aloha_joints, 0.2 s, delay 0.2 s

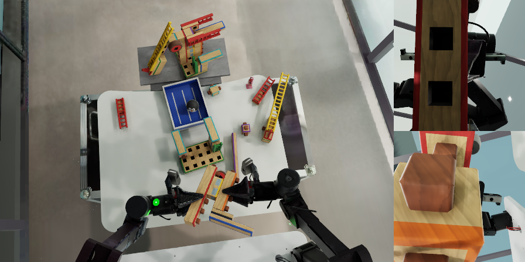R joints 12 77 23 40 -72 94, 228 -75 240, 7 99 -8, -32 -5 -95, 31. L joints -29 97 26 77 60 -112, 223 2 237, 2 -100 5, 32 6 95, 31. Camera 150 25 1200, 29 -4 -96, -13 -99 0
[-0.503, 1.700, 0.454, 1.347, 1.047, -1.959, 0.33, 0.201, 1.340, 0.402, 0.697, -1.265, 1.644, 0.33]

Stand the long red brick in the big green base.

[-0.498, 1.702, 0.456, 1.347, 1.052, -1.960, 0.16, 0.202, 1.329, 0.406, 0.666, -1.254, 1.628, 0.57]
